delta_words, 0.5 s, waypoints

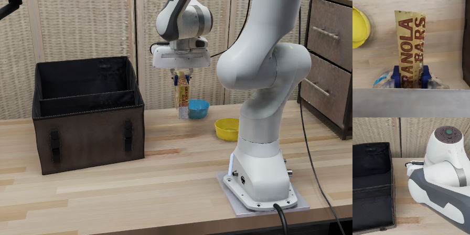R 19 446 1352, 0 100 1, -100 0 -9, 27. Camera 639, 0 40 92, 100 0 0

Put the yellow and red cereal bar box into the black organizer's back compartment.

R left 50 up 130 tipnear 1 cw 22 close 2
